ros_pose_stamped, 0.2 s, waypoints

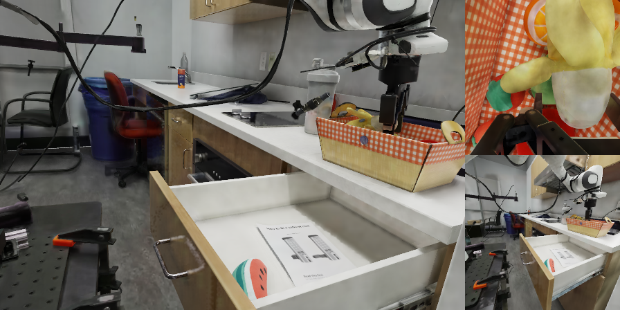R 806 30 80, 15 2 -99, 85 50 14, 68. Camera 227 -467 207, 36 89 -28, 93 -36 6
pose: {position: {x: 0.8057, y: 0.0301, z: 0.0799}, orientation: {x: 0.497, y: 0.864, z: 0.049, w: 0.060}}
gripper: {position: 0.0676}

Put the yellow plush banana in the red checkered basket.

pose: {position: {x: 0.8011, y: 0.0297, z: 0.1038}, orientation: {x: 0.497, y: 0.864, z: 0.048, w: 0.060}}
gripper: {position: 0.0669}
